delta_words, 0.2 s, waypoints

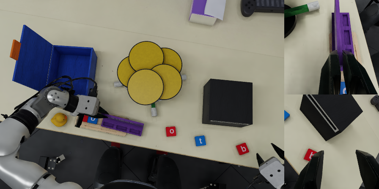R 336 696 11, -16 62 77, 67 -51 55, 43. L -117 779 125, 76 62 -19, -24 0 -97, 6. Camera 846, 0 97 24, 100 0 0

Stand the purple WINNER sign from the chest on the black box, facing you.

R left 1 away 1 tipaway 0 open 1 L right 9 up 31 near 1 tipaway 0 close 6
